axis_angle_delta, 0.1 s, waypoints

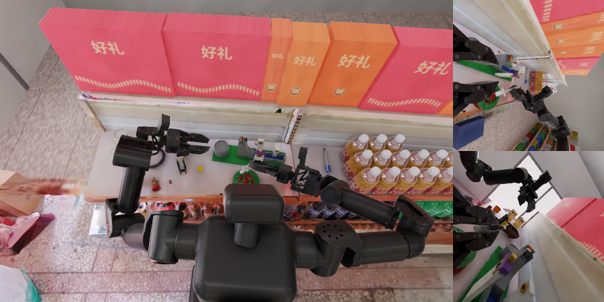R 372 -32 129, 31 94 -11, 70 -31 -65, 10. L 404 164 202, 17 -92 -34, -98 -18 -1, 32. Camera -167 46 1088, 53 3 -85, 8 -100 1

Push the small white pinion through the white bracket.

right position: 0.1 -1.0 0.0; rotation: 0.32 0.33 -0.89 1.5; gripper: 0.0
left position: 0.1 0.1 0.0; rotation: 0.01 0.82 -0.58 0.5; gripper: 3.2
